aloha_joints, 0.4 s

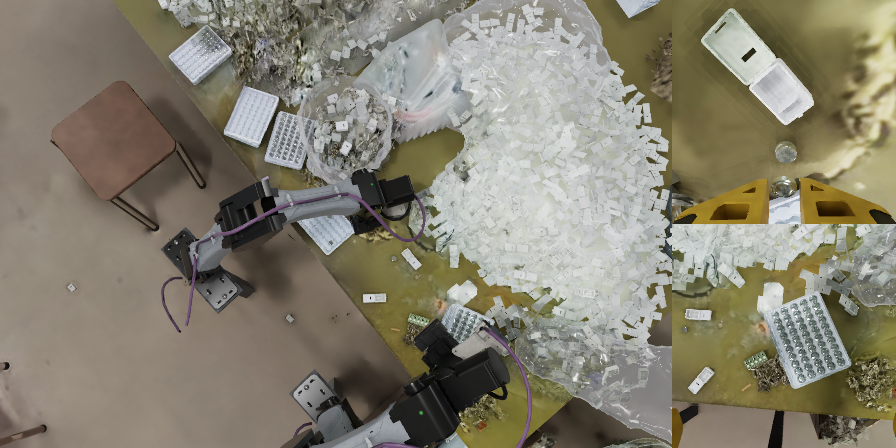R joints -13 76 99 -83 -7 -11, 276 -272 321, 51 1 -86, 1 -100 -1, 93. L joints -26 122 92 -60 0 4, 364 56 39, 1 0 -100, -49 -87 0, 10. Camera 136 -95 1357, 13 14 -98, 73 -69 0
[-0.447, 2.127, 1.609, -1.045, -0.003, 0.065, 0.10, -0.221, 1.331, 1.722, -1.441, -0.123, -0.195, 1.00]

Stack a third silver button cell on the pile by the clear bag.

[-0.452, 2.169, 1.599, -1.017, -0.006, 0.060, 0.05, -0.221, 1.331, 1.722, -1.441, -0.123, -0.195, 1.00]
